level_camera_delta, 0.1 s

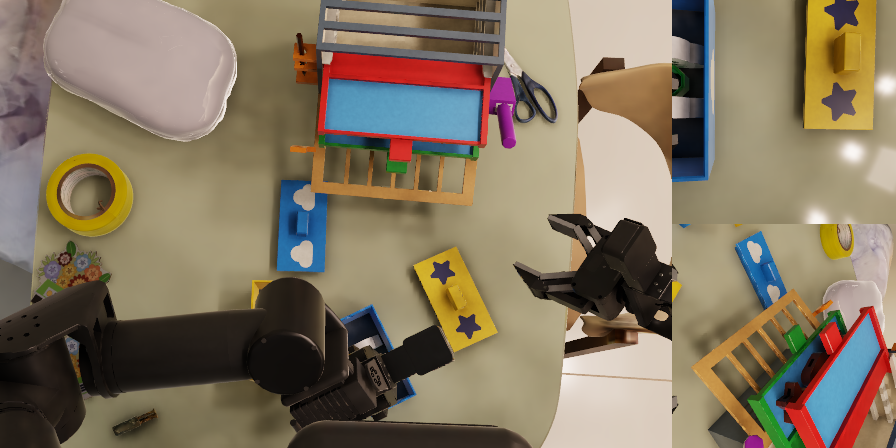R 251 966 191, -66 57 49, 60 1 80, 68. L 59 1084 38, 28 95 13, 43 0 -90, 28. Camera 1168, 0 97 22, 100 0 0

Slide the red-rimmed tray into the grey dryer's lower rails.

R500500500500500500501 L500470509503496498503
